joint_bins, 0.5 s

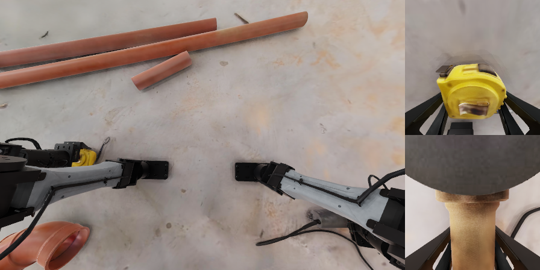R joints -122 96 49 -22 -15 -35, -146 -543 32, 3 -43 -90, -100 -9 1, 53. L joints 82 92 46 -46 0 -8, 37 465 21, 0 -2 -100, 100 -1 0, 74. Camera 56 -5 549, 16 1 -99, 2 -100 -1

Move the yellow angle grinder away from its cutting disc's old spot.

128 127 127 130 127 129 229 129 129 129 127 129 129 254
